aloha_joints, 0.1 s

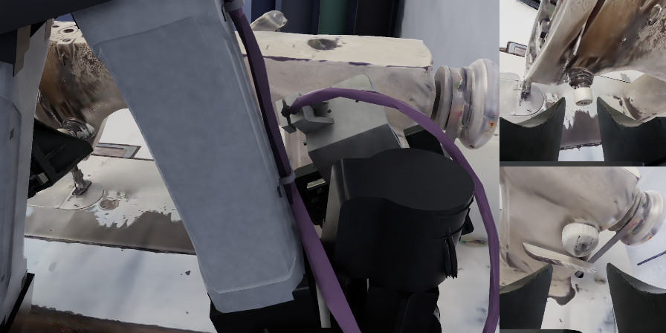R joints -81 107 34 74 -81 -29, 213 -504 131, 100 -1 0, -1 -87 49, 64. L joints -72 110 36 69 -58 -37, 256 -163 109, 97 -24 -5, -18 -82 54, 37. Camera -191 -429 421, 82 12 -57, 14 -99 1
[-1.250, 1.924, 0.630, 1.200, -1.004, -0.653, 0.42, -1.421, 1.872, 0.585, 1.286, -1.418, -0.506, 0.73]

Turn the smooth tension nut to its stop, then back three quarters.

[-1.289, 1.915, 0.703, 1.154, -1.042, 0.028, 0.42, -1.421, 1.872, 0.585, 1.286, -1.418, -0.506, 0.73]
